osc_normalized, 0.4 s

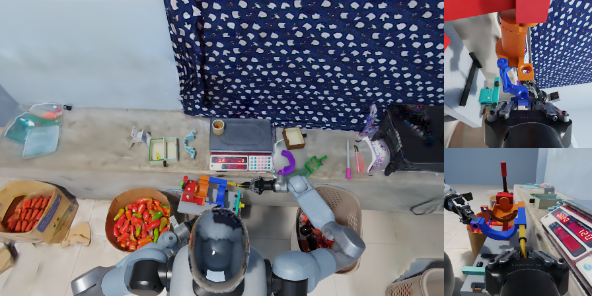R 476 -87 40, 12 92 -37, 99 -11 5, 11. L 354 22 46, 63 -77 -8, -8 -16 98, 22. Camera -88 -12 1334, 52 2 -85, 4 -100 0

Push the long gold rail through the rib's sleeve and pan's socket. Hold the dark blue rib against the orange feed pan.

[0.004, 0.058, 0.005, 0.008, -0.004, 0.000, 1.00, 0.000, 0.000, 0.000, 0.000, 0.000, 0.000, 1.00]
